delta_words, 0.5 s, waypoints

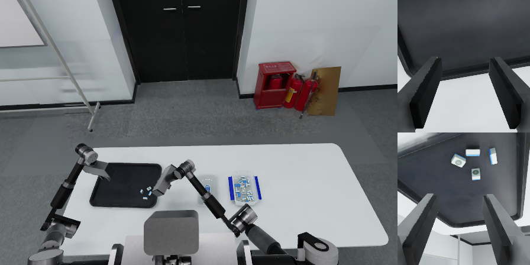R -258 1095 518, -51 83 22, -40 0 -92, 31. L -540 1064 541, 0 100 1, 97 0 -24, 32. Camera 1258, -2 78 63, 100 2 0

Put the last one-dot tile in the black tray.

R right 3 up 9 near 4 tipaway 0 close 1 L left 3 tipaway 0 close 1
